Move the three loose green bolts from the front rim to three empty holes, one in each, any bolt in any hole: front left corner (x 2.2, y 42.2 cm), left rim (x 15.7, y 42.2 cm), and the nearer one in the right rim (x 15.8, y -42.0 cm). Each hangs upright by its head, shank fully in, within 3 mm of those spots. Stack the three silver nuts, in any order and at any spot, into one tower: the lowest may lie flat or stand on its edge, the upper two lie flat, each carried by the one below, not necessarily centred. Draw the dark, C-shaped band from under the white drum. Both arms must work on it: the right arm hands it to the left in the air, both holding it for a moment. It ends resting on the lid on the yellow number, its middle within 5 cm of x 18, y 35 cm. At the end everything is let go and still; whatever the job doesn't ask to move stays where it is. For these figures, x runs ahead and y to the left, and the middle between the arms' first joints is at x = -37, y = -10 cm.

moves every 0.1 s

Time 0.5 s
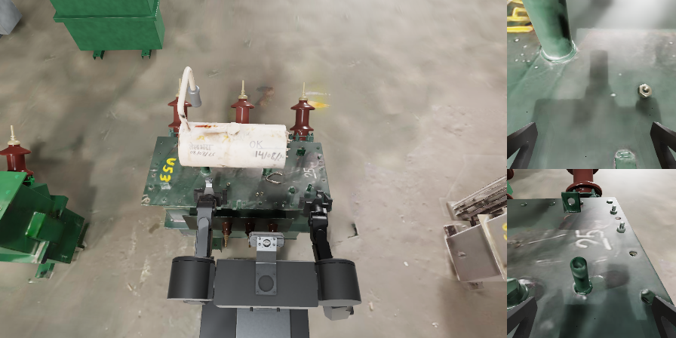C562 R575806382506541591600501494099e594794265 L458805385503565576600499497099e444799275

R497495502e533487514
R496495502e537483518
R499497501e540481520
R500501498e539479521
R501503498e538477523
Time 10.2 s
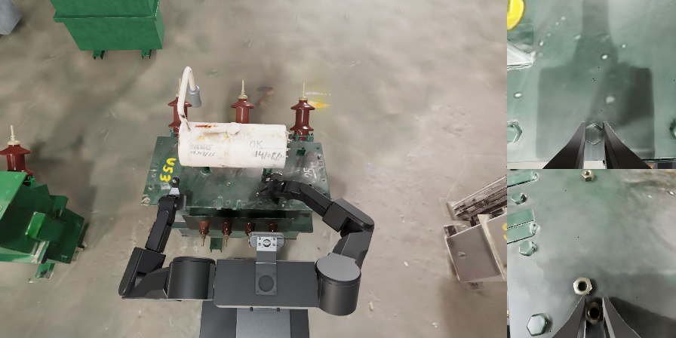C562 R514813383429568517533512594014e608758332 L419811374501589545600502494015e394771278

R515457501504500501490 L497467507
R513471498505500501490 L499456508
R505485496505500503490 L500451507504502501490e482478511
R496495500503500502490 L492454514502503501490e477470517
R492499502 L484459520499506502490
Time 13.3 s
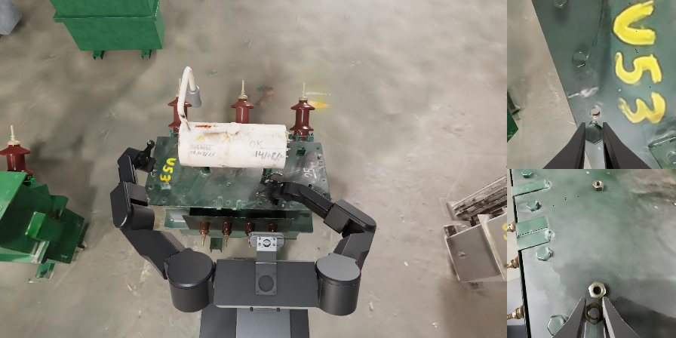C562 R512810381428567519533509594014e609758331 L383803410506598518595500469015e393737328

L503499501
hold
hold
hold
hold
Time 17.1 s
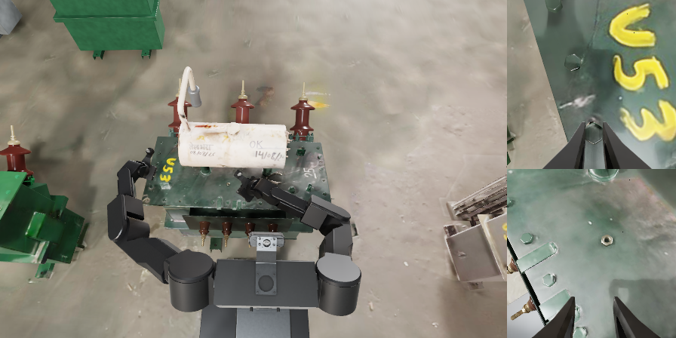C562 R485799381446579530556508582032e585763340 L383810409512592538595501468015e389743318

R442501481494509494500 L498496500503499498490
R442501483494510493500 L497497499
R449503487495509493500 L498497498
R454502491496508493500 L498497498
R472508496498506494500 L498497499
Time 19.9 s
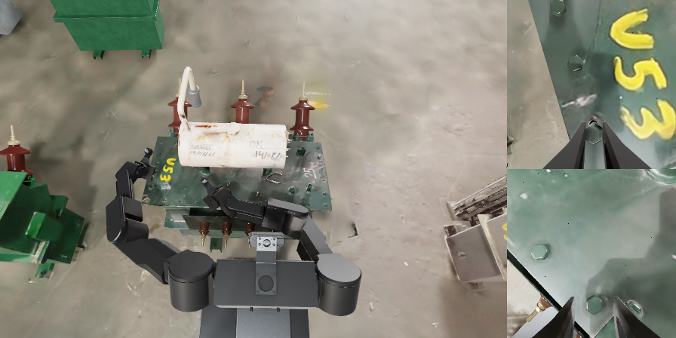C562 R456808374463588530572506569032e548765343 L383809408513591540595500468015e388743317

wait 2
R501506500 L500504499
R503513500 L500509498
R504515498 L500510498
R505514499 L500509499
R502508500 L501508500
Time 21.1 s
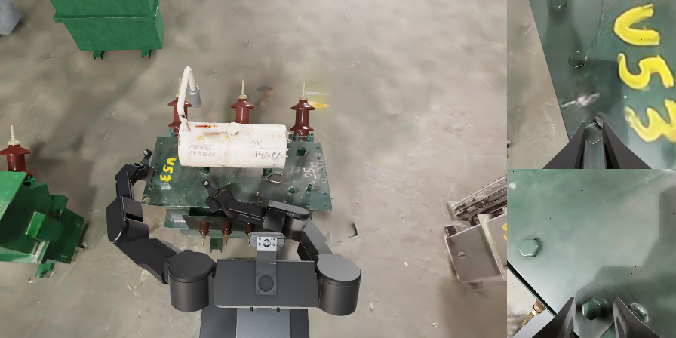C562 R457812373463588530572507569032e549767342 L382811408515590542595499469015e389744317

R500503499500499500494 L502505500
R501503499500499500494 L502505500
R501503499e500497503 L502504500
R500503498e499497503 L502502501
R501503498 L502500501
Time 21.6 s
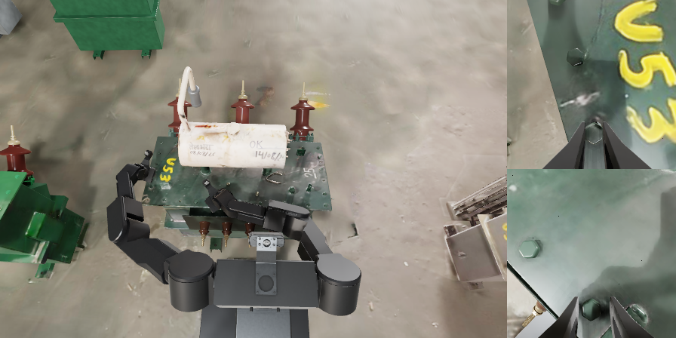C562 R457812374462587531573508568026e549766342 L382812408514590541595500469015e389744317

R500503499 L502500501
R500503499500499498494 L502500501
R500503499500499498494 L502500501
R500503498 L502500501
R499502497
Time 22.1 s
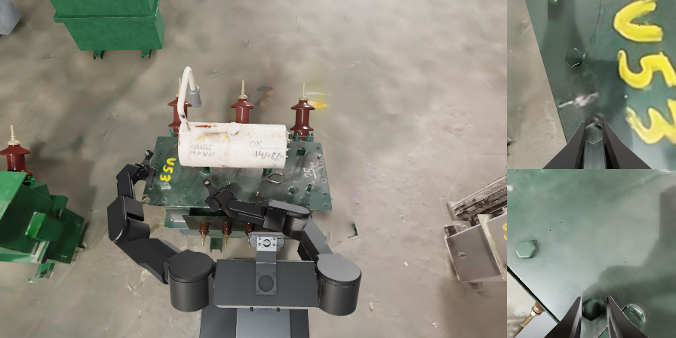C562 R457812374462587531573508568021e549766342 L383813408514590540595500468015e389744317

R499502497
R499502497
R499502497501498499490
R499502497501498499490
R500502498500499499494
R500503499
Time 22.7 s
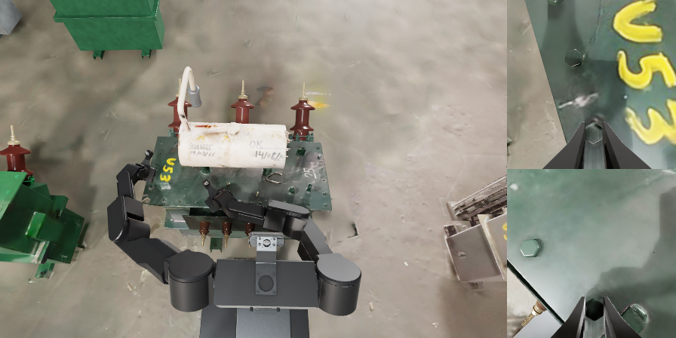C562 R457812373462587531572507569015e549766342 L383813408514590540595500468015e389744318

R500503499
R501503499
R501503499500500499486 L500500500500500500528
R500503499 L500500500500500500528
R500503499 L500500500500500500522
R500503499
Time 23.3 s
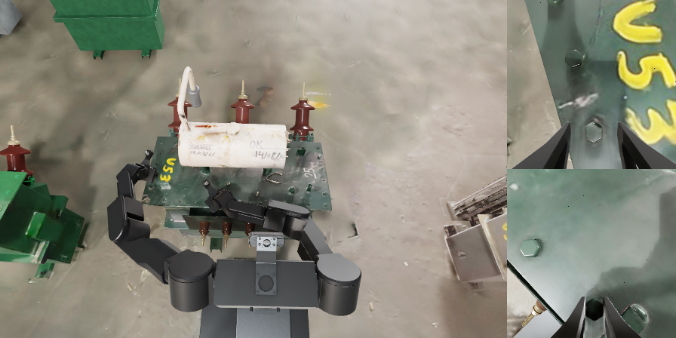C562 R457812373462587531572507569015e549766342 L383812408514590540595500468041e389744318

R500502499
R500502499
R500503499
R500486502
R500470506
R500457509 L499490500
R501451509 L498481501
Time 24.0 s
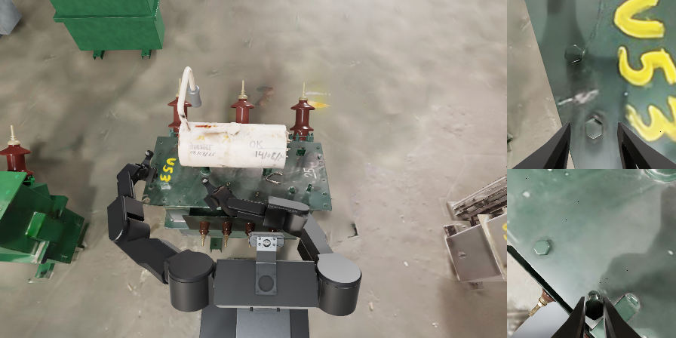C562 R457804373465589528572507569015e551762345 L383812407513592538595500468041e389744317

R517458509 L499467505
R532462510503499502490 L495459504
R550475509503501502490 L505459494504495501489
R555483505503501502490 L520467484504491501489
R557487500e560490501 L542481469502494501494
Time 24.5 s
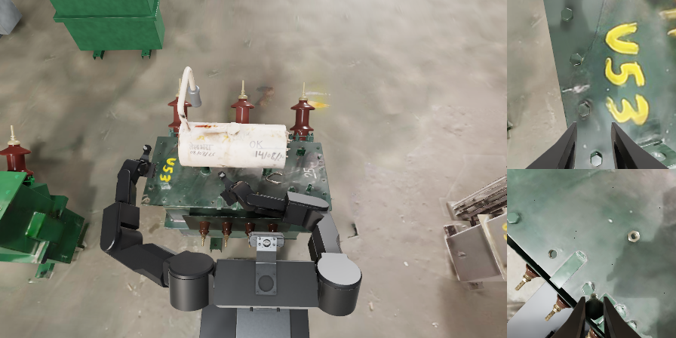C562 R479796374466590528573507567015e570759347 L387799404507591540598501481030e384744308

R557485500e560486499 L553483468503492501500
R559483503503500501490 L558483468504493501500
R557482503502501501490 L556485466504492501500e502520473
R555482502 L552491465504491501500e506523479
R556484502501501501490 L559498466504491498500
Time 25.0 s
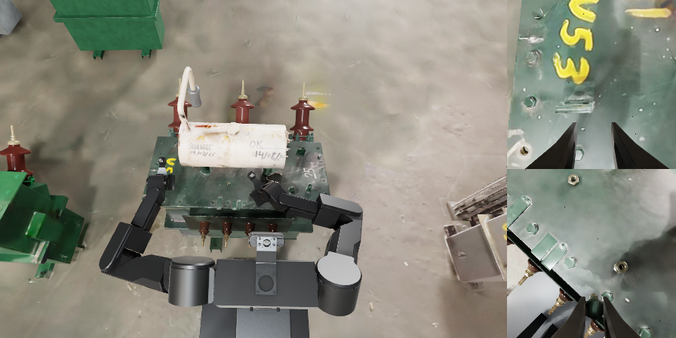C562 R510794373467590527575507566015e600753341 L409795387492590543600505507030e385754295

R558486504501503500490 L562503469502491499500
R557487504501504500490e551478478 L563505471502491499500
R558488508499504500490e548474476 L561507478501491498500
R561485517500504499490 L556508483500492498500e521514529
R561480529502507499490 L538511490500496499500e512503524
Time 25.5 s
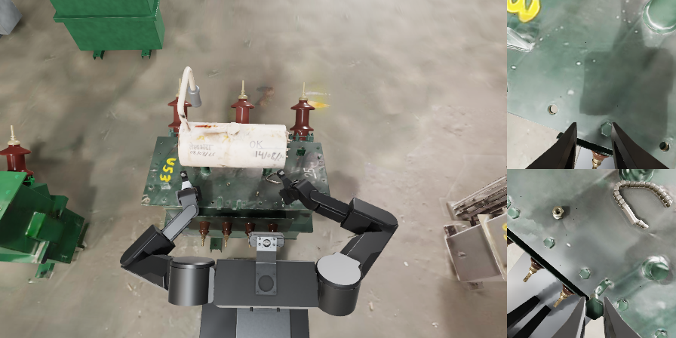C562 R540792374470592524578510562015e623743328 L435799375484589542596504529030e395766300

R560479533501508498490 L520510496501500501500
R557481538500509497490 L505514496
R556485542500510496490 L504517495
R554491545499510496490 L500517494e496495502
R554495546498511496490 L498514495e494491505
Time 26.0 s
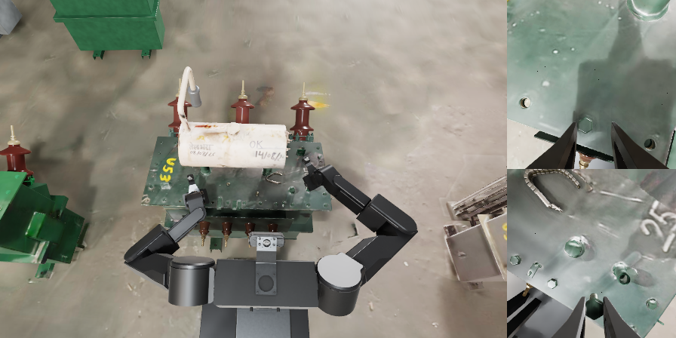C562 R567790388478595520586508551015e632734323 L440804374484589544596503529030e397767303

R550501547498512496490 L494508498
R545506547498513496490 L491505500
R541510544497512496490 L492506498
R533510542498509497490e484492523 L494506497e494492503
R522514529499506498490e487495517 L494505498e494490505
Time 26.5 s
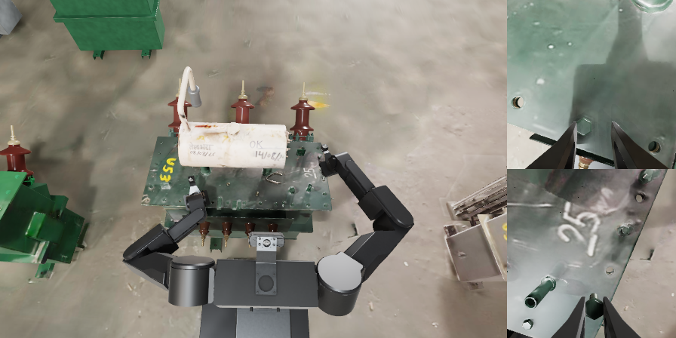C562 R589797405488598516594506534015e629732328 L440807374484589543596503529030e397766304

R516518515500504498490 L492502499
R503516506 L493500500
R496513503 L494502498
R493512501 L494502498
R494510501 L494502498e495491504
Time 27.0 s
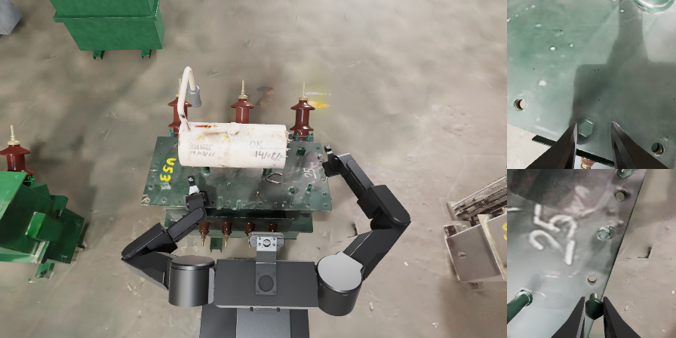C562 R593803407489598517595505531015e627733329 L440807374484589544596503529030e396765305

R495507501 L495501498e495491505
R496506502 L496498501
R495505502
R495505502
R495504502
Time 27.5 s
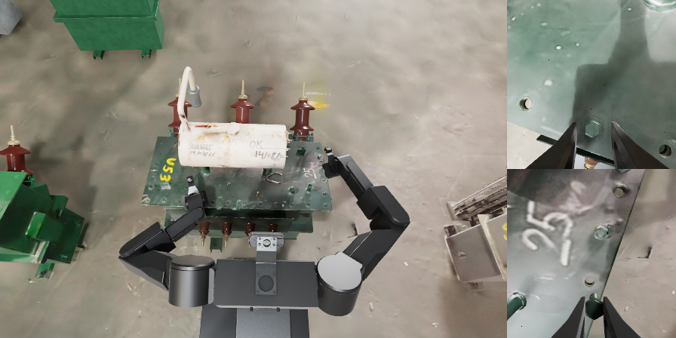C562 R594806406489598517595505531015e627734329 L438807374483589543595505529030e395763306

R495503502
R494502502
R493501502
R493501502
R493501502
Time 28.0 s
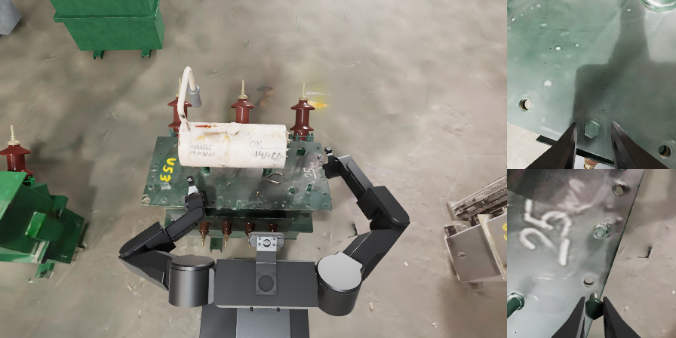C562 R594806406489598517595505531015e627734329 L438807374483589543595504529030e395763306

R493501502
R494500502
R497500501
hold
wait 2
R500503500 L499505499
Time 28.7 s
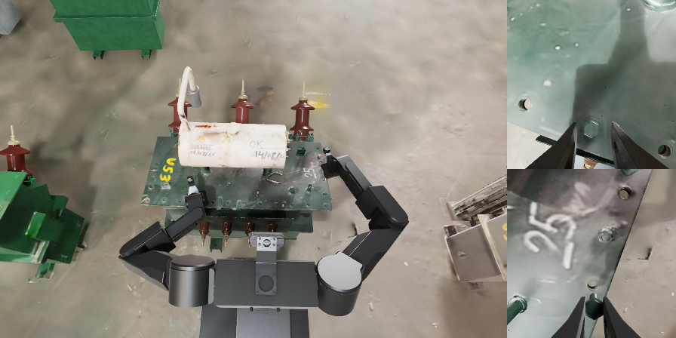C562 R593806407489598517595505532015e626734330 L438807374483589543596504529030e395763306

R500507500 L499511498
R500509499 L499513497
R500509499 L498514496
R500506500 L500508499
R500505500 L501506500
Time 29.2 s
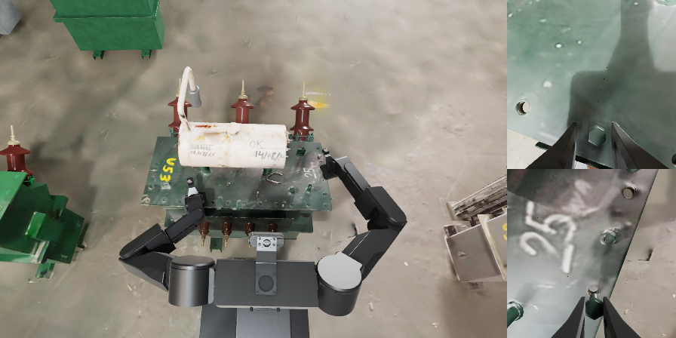C562 R592809407489598517594505532015e626736330 L437811374482588544596506529030e395764305

R500503500 L502505499
R501503499 L502504499
R502502499 L502503499
R501502499 L503503499
R502501499 L502502499
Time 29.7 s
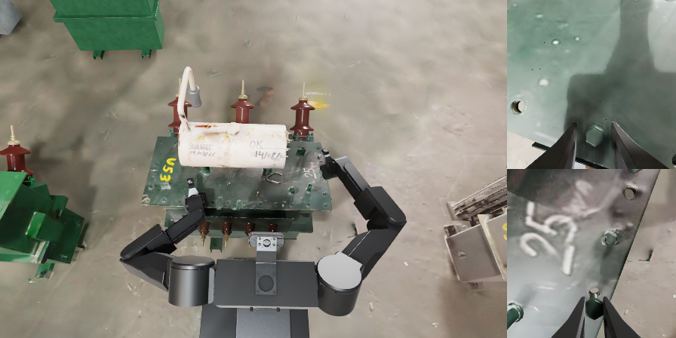C562 R592810407489598517594505533015e625736330 L438812373482588543596505529030e395764304

R502502499
hold
hold
hold
L500501500500500500490
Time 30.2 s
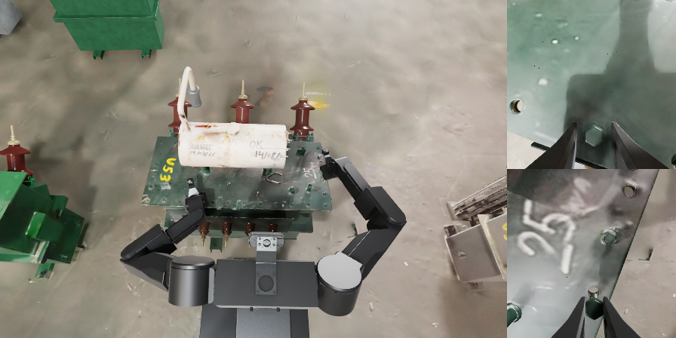C562 R592810407489598517595505532015e625736330 L438812373483589543595505529027e395765304

L500501500500500500490
L499501499500500500495
hold
L498500499
hold
R500501500 L499500500500500501491
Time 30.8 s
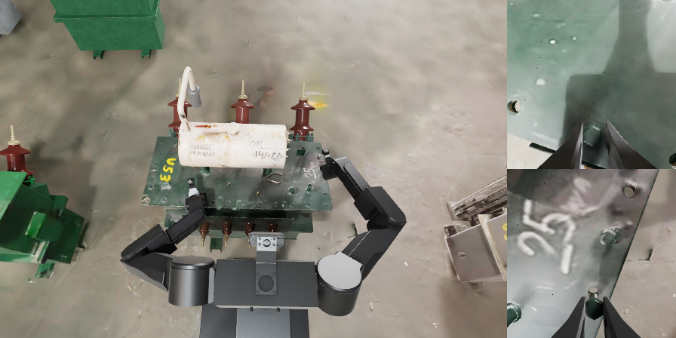C562 R593810407489598517594505532015e625736330 L438812374483588543596504529018e395765304

R500503500 L500500500500500501491
R500504500 L499500500500500500484
R499506500 L499500500500500500485
R500506500501501500490 L499486502500500500486
R501505499502501500490 L498472504
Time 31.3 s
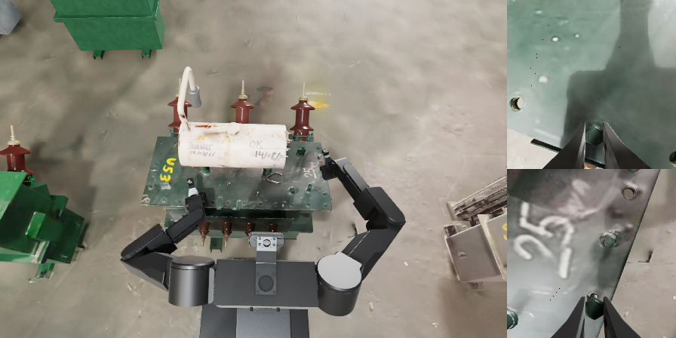C562 R592812407489598519595504532015e625737330 L438810373483590541595504531015e395763305

R501501498504500501490 L497460506
R501499499507500502490 L499456505503502501490
R502498497508500503490 L487461506500505501490
R504497496508501503490 L473465508498507500490e473459496
R503494498508501503490 L449478505497507499490e465457475
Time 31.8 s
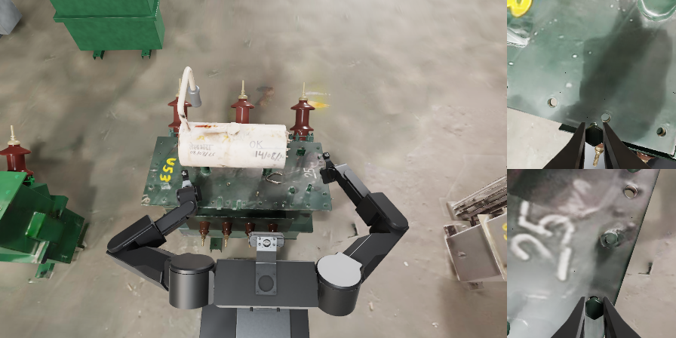C562 R592814406487595529595504532015e628738326 L434798373487592536597505524015e388752308

R502494498507500503490 L435484506498509500490
R501495499505500502490 L429493501494507500490
R502496499 L429495501492507501490
R502496500 L429487507494506501490
R502497500 L429484508493505500490
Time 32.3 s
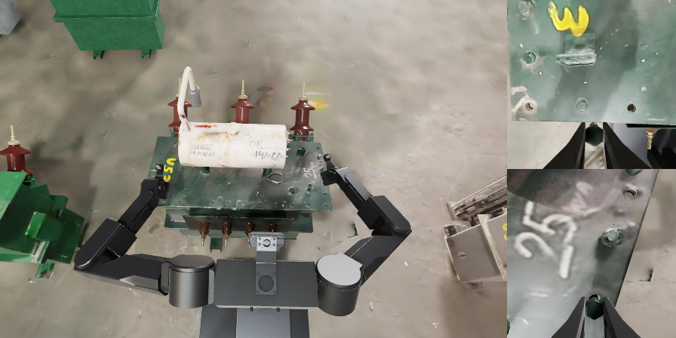C562 R592814406484593534594504533015e629739323 L403793375498597525600503497015e375732293

R502497501 L435488507494505500490
R502496501 L439490507496504500490
R503496501 L458501504497501500490
R502496501 L474508506499499500490
R503496501 L492513502
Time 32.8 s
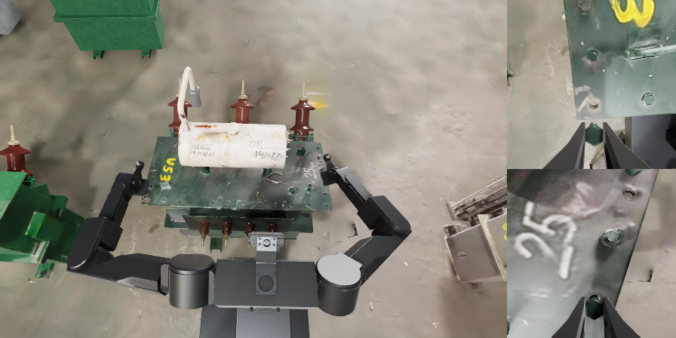C562 R592814406484592535594504532015e630739323 L382794376499598518599503490015e373726292

R502497500 L500516499
R502498500 L504515498
L504513497
L504509501
L504508501
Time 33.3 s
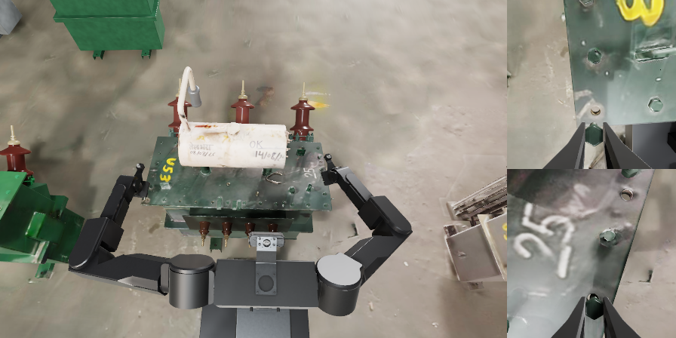C562 R593813406484592535595504532015e630739323 L381798376499598519600502491015e374728292

L504507500
L504506500
L503505501
L503504501
L504503501
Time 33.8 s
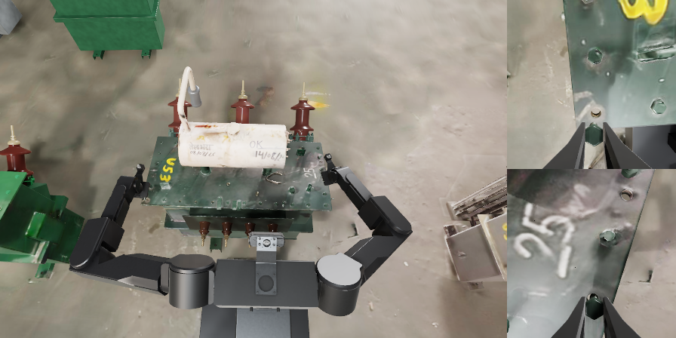C562 R593813406484592535595504532015e630739323 L381799376500598519600502491015e374728293

L504503501
L504503501
L504503501
L503502501
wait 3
R500504499 L501503501
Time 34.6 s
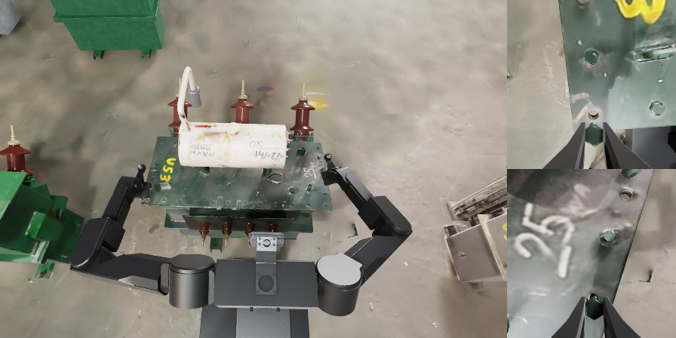C562 R593813406484592535595504532015e630739323 L382800376500598519599502490015e374729293

R500508498 L501507501
R500510498 L501509500
R499509498 L500509499
R499508499 L499507498
R498509499 L500506498
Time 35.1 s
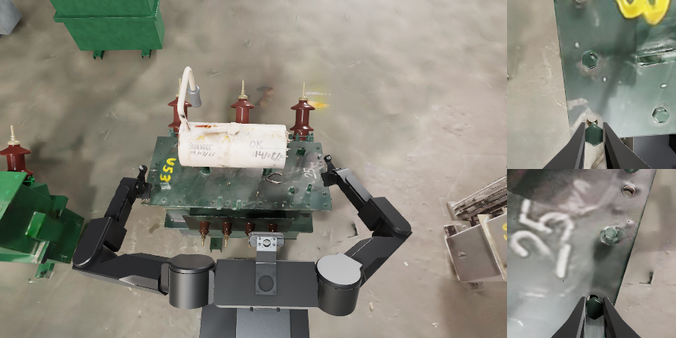C562 R593815405484592536595504532015e630740322 L383803377500598519599502490015e375730294

R499507499 L500503499
R499507499 L500502499
R499506499 L499502499
R499505500
R499505500
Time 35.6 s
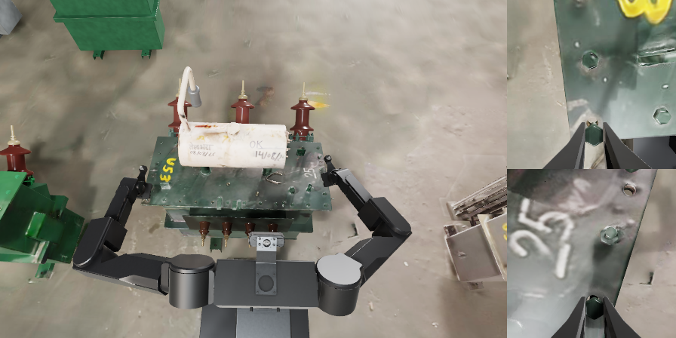C562 R593816405484592536594504533015e630740322 L383804377500598519599502490015e375731294

R499505500
R499504500
hold
L500502499
L500503500
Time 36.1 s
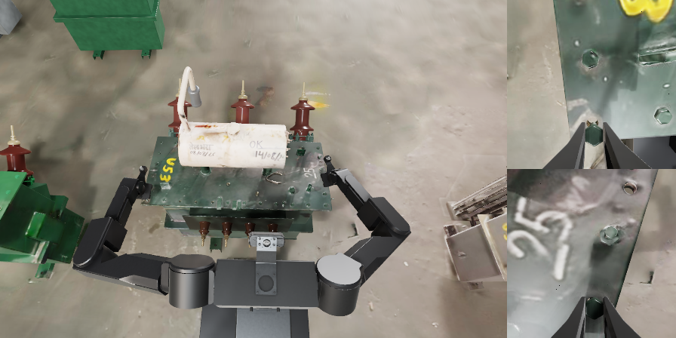C562 R593816406484592536595504532015e629740323 L382804377500598519599502490015e375731294

R499500500500500500536 L500504500
R499500500500500500536 L500505501
R499500500500499501529 L500504500501499499490
R498499500500499501509 L500503500503499499490
L500499499505500499490
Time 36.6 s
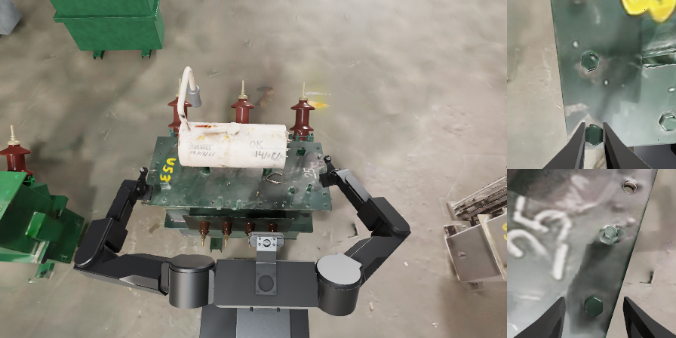C562 R593817406484592536595504532050e629740323 L383807377500598521599502490015e375732293

L499496499508500499490
R498499500 L499495499509500499490
L500492499509500499490
L499489500509500499490
L499489500508500499490
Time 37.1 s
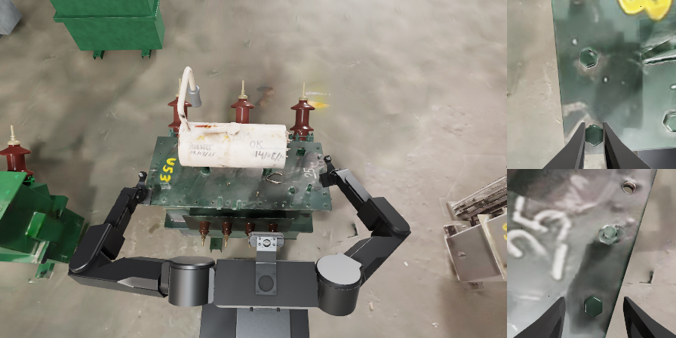C562 R593817406484592536595504532050e629740323 L383808375501594534599503490015e373730289

L499490501508500499490
L499491500507500499490
L499492500504500499490
L499491501503500499490
L499491502
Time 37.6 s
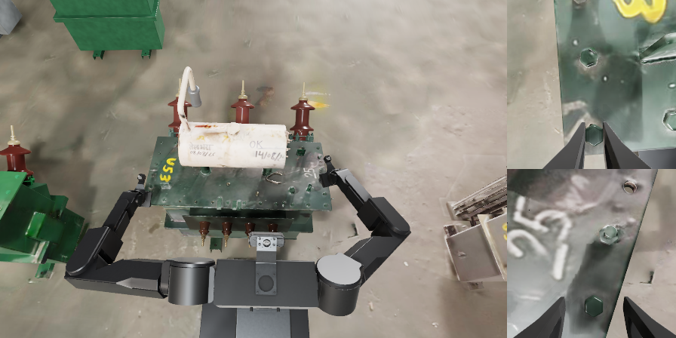C562 R593817405484592536595504532050e629740323 L382809375502591541599502490015e373728287

L498491502
L499490503
L499490502
L499492502
L499497501
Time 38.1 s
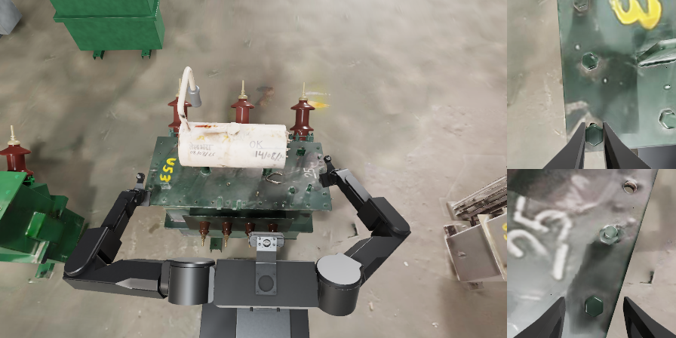C562 R593817405484592536595504532050e629740323 L382807375503591542599502490015e372727286

hold
hold
R501501501 L499504499
R502502501 L499508498
R502503501 L499510498
R501503501 L499511498
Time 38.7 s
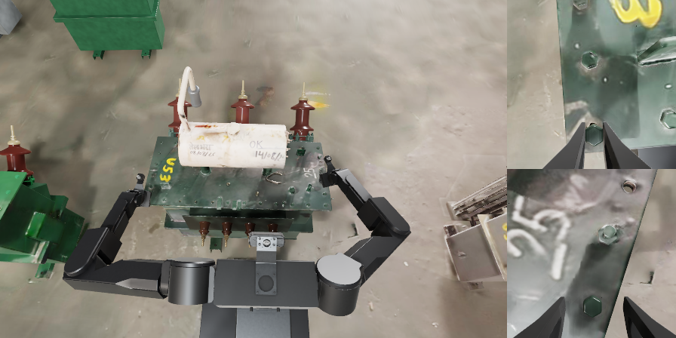C562 R593817406484592536594504532050e629740323 L382807375503590543599502490015e372727286

R500502500 L499510498
R499502500 L502511497
R499502500 L502510498
R499502500 L502509498
L502507499
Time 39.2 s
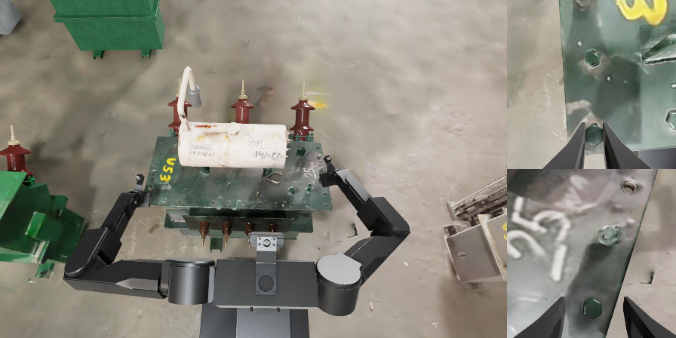C562 R593817406483592536595504532050e629741323 L382808375503590543599502490015e372728286

L502507499
R501501499500500499476 L502507499
R500501499500500499476 L501506499
R499501499500500500488 L501504499
L500502499
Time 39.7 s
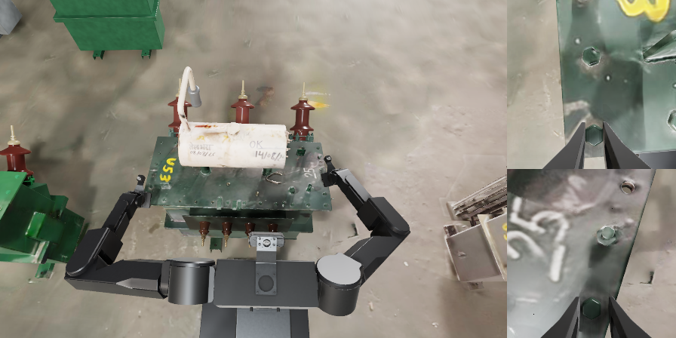C562 R593817406484592536595504532024e629741323 L382810375503590543599502490015e373729287

hold
hold
R500501499500500500495
R500501499500500500495
hold
hold
